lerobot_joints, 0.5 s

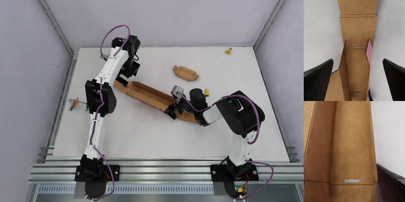R joints 29 110 36 51 -31 -12, 337 -30 21, 45 83 -35, 88 -48 0, 78. L joints -19 139 140 -89 -18 -79, 447 174 104, 13 26 -96, 88 -48 -2, 84. Camera -167 21 946, 50 4 -87, 0 -100 -4
{"right_j1.pos": 28.7, "right_j2.pos": 109.9, "right_j3.pos": 36.0, "right_j4.pos": 50.7, "right_j5.pos": -31.0, "right_j6.pos": -12.2, "right_grip.pos": 91, "left_j1.pos": -18.7, "left_j2.pos": 139.1, "left_j3.pos": 140.3, "left_j4.pos": -89.1, "left_j5.pos": -17.5, "left_j6.pos": -79.5, "left_grip.pos": 98}

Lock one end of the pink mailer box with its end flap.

{"right_j1.pos": 28.7, "right_j2.pos": 109.9, "right_j3.pos": 36.0, "right_j4.pos": 50.7, "right_j5.pos": -31.0, "right_j6.pos": -12.2, "right_grip.pos": 86, "left_j1.pos": -18.6, "left_j2.pos": 137.4, "left_j3.pos": 131.1, "left_j4.pos": -81.8, "left_j5.pos": -17.2, "left_j6.pos": -79.2, "left_grip.pos": 100}
